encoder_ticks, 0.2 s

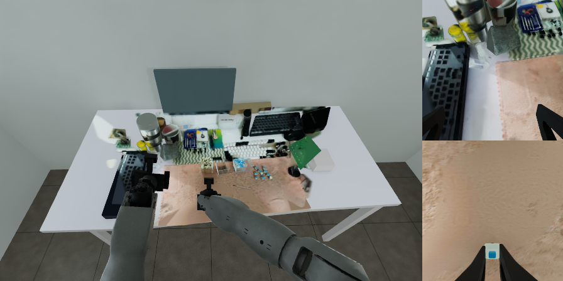R joints -28 -5 63 54 -79 -27 -48, 556 71 17, 35 0 -94, 2 -100 0, 13. L joints -6 8 1 -98 0 41 0, 593 294 218, 77 10 -63, 0 -99 -15, 89. Torso joints -100. Base. Camera 158 61 943, 64 0 -77, 0 -100 0
1731,1987,2767,2662,1152,1737,1507,13,1980,2141,2056,935,2044,2517,2043,89,-100,0,0,2048

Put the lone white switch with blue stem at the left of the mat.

1737,1994,2751,2656,1177,1735,1513,0,1980,2141,2056,935,2044,2517,2043,89,-100,0,0,2048
